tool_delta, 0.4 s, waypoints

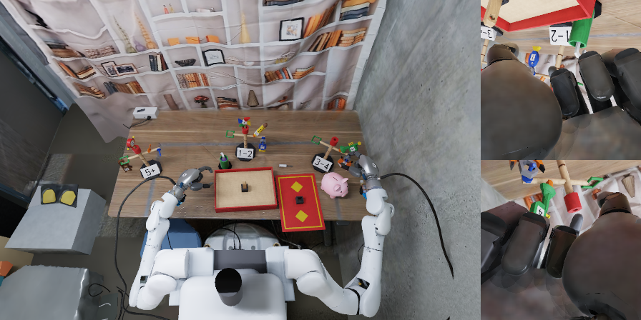R 458 1109 584, -47 72 51, -63 13 -77, 29, tips -38 -145 233, -36 -182 233, -9 -140 134, 11 -142 126, 27 -153 114. L -179 1226 555, 72 68 15, -11 -9 99, 51, tips -45 140 230, -44 200 230, -13 148 138, 9 151 137, 24 157 120. Camera 1416, -2 88 47, 100 2 0

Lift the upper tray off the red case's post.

R409586550495488449503t500500500i500499500 L483475621511503484510t499497500i499504500
